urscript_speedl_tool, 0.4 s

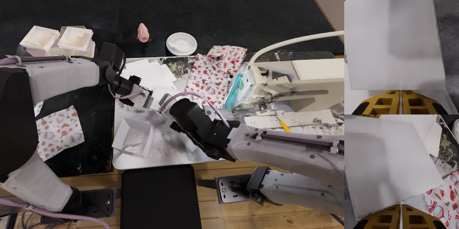R 46 507 233, -26 65 71, 56 -49 66, 0. L -66 529 286, 67 74 6, -40 43 -81, 0. Camera 572, 4 92 38, 100 -5 0

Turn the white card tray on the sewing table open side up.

speedl(in_tool([0.091, 0.034, 0.119, 0.23, 0.16, -0.30]), a=5) # right
rq_move(255) # right
speedl(in_tool([-0.123, -0.017, -0.081, 0.24, -0.19, -0.28]), a=5) # left
rq_move(255) # left
